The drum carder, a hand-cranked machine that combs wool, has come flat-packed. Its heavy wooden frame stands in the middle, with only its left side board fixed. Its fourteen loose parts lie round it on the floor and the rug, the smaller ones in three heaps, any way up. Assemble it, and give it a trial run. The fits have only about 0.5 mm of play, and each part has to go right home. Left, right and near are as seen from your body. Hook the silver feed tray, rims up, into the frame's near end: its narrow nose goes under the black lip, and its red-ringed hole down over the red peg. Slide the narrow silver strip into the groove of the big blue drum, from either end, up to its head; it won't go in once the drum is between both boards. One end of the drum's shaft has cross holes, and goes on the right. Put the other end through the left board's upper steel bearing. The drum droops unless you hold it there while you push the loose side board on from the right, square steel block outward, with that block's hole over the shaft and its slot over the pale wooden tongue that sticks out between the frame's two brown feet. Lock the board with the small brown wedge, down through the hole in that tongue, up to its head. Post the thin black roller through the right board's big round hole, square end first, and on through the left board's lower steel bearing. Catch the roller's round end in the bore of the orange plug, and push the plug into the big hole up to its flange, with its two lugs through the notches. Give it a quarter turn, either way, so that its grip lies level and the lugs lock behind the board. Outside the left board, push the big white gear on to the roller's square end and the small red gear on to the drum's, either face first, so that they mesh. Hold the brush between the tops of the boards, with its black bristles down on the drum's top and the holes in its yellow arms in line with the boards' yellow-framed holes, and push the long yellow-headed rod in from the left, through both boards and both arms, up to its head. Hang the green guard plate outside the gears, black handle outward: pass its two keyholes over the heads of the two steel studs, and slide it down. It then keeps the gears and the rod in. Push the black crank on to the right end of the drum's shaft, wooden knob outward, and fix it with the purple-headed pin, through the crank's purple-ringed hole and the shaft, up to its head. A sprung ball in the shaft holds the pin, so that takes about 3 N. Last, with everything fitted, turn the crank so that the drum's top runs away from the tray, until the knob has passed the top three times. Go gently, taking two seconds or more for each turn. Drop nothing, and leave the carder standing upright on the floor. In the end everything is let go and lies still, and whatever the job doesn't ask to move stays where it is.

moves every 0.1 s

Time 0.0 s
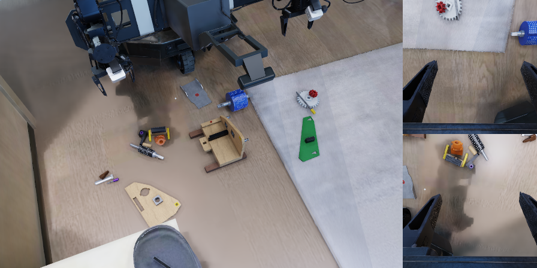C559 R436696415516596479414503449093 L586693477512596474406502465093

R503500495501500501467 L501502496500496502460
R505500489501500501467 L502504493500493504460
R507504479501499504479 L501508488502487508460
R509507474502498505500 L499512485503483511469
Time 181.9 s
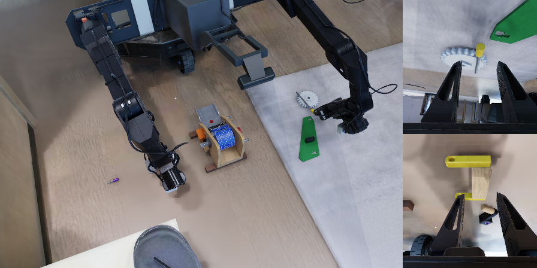C559 R465765379487594531407499464038 L622764441483586548413509452032

R496521507 L493516509502501497488
R495524511 L492519511501500498500
R496520508 L494516510
R498516505 L495513509
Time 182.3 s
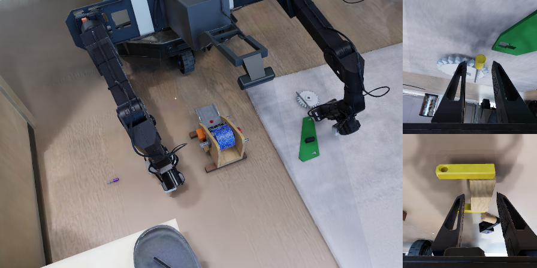C559 R463772382486594532407499464038 L620770444486586549413512453025

R499512503 L497510506
R499510502 L498508505
R499507501 L498505503
R500504500 L498502501
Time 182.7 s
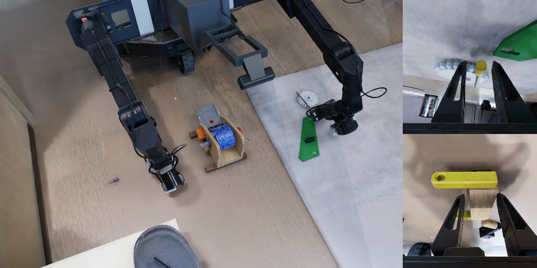C559 R463775383486594532407499464038 L620773446486586549413512453025

hold
hold
R500501500500500499474 L499501500500500501474
R500501501500500499474 L499501500500500500474
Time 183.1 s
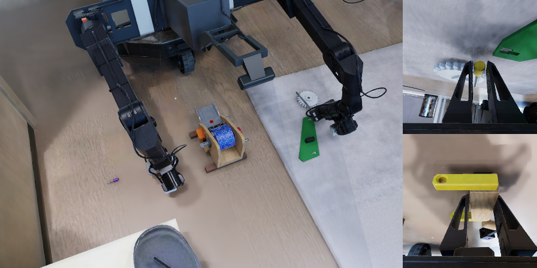C559 R463775383487594532407500464025 L619773446486586549413512453012

R499501501500500500485 L500500500500500500487
R499500500500500500488 L500500500500500500489
R500500500500500500488 L500500500500500500489
R500500500500500500488 L500500500500500500489
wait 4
R500492500 L501493500
R500483500 L501486499
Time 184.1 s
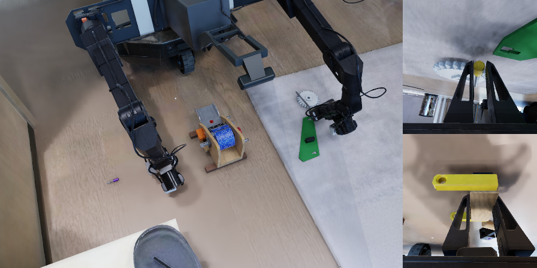C559 R463774383487594532407500464024 L619772446485586550413512453011

R502472500501505501490 L498476498499498500490
R506465497500511500490 L496469494498496499490
R514465498501521501490 L482469486496486498490
R520467501503530503490 L470473477493477497490
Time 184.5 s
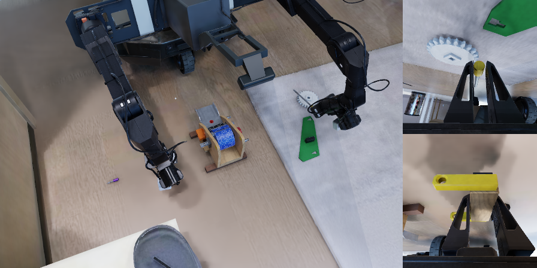C559 R465763383492593535401496486024 L615762442481588543421512440011

R530467507505531503490 L462476473492472498490
R536464510505529503490 L462477473492471498490
R543460514506525501490 L466479477492471496490
R544458516506523501490 L467479480492471495490
